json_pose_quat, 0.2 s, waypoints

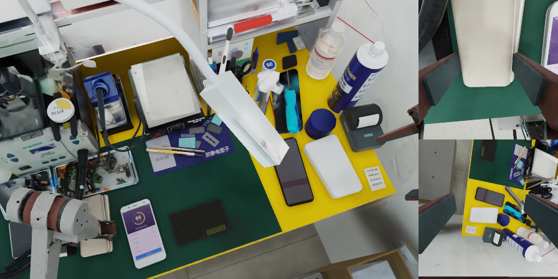R 349 -222 340, 25 34 -91, 94 15 32, 78. L 454 275 16, -1 0 -100, -13 -99 0, 61. Camera 277 70 808, 37 -12 -92, -31 -95 0
{"right": {"position": [0.349, -0.222, 0.340], "rotation": [0.008, -0.614, -0.759, -0.215], "gripper": 0.078}, "left": {"position": [0.454, 0.275, 0.016], "rotation": [0.001, 0.998, -0.064, -0.003], "gripper": 0.061}}

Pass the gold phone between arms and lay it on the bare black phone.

{"right": {"position": [0.348, -0.214, 0.334], "rotation": [0.024, -0.638, -0.739, -0.216]}, "left": {"position": [0.451, 0.272, 0.028], "rotation": [0.003, 0.998, -0.064, 0.000], "gripper": 0.047}}
